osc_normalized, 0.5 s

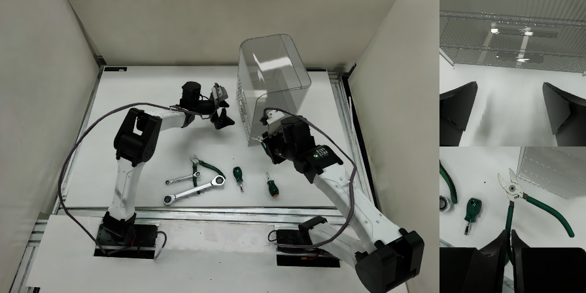R 259 -166 174, 59 39 -70, 56 -83 1, 6. L 487 -35 65, 25 -93 -28, -96 -27 3, 87. Camera -130 -24 913, 47 2 -88, 3 -100 -1

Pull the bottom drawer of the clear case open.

[-0.001, 0.000, -0.005, -0.003, 0.005, -0.006, 1.00, -0.002, -0.080, -0.005, -0.011, -0.002, 0.011, -0.99]
